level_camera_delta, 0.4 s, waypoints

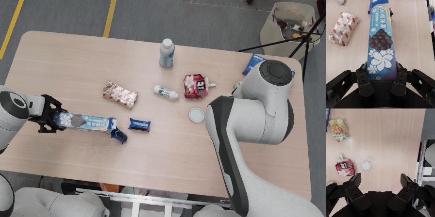R 236 804 261, -2 100 1, -10 1 -99, 85. L -374 977 307, 46 89 2, -7 6 -100, 52. Camera 1119, 2 94 34, 100 -2 0

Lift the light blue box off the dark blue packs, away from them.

L452570525492502484460
